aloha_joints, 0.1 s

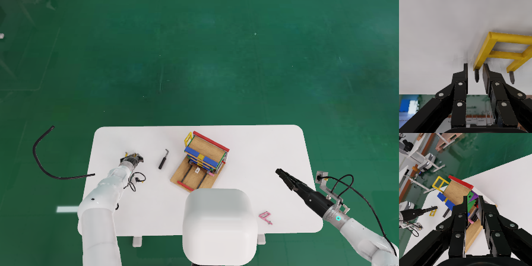R joints -98 8 83 65 21 -58 5, 484 -324 323, 74 59 -32, 28 -70 -65, 15. L joints 82 -67 -36 -33 65 5 64, 659 357 19, 61 6 -79, -9 100 1, 20. Camera 75 8 1393, 47 1 -88, 4 -100 1
[1.424, -1.172, -0.629, -0.572, 1.128, 0.090, 1.113, 0.19, -1.705, 0.137, 1.443, 1.126, 0.374, -1.019, 0.095, 0.14]

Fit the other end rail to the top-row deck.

[1.474, -1.164, -0.774, -0.505, 1.123, 0.146, 1.233, 0.19, -1.705, 0.137, 1.443, 1.126, 0.374, -1.019, 0.095, 0.14]
